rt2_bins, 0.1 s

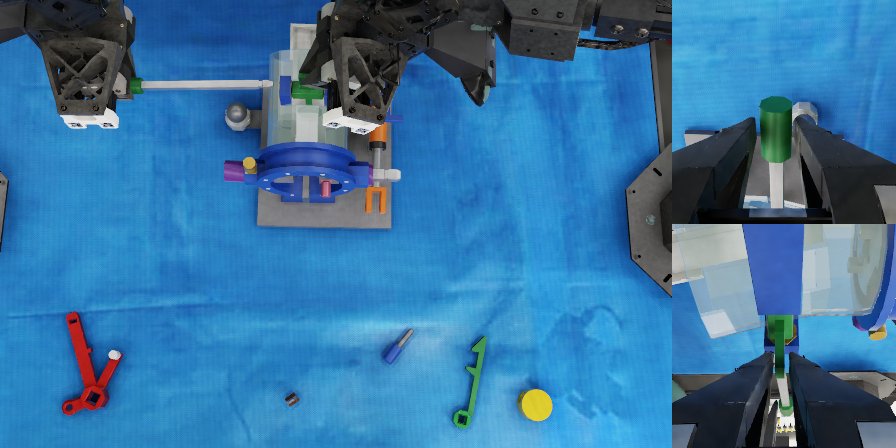R 114 9 195, 2 49 -87, -100 3 -1, 4. L 116 206 163, -2 -5 -100, 100 1 -2, 15. Camera -168 -2 809, 21 -2 -98, 1 -100 2

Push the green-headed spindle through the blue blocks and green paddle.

0 128 129 128 128 128 129 255 129 128 128 129 129 128 255
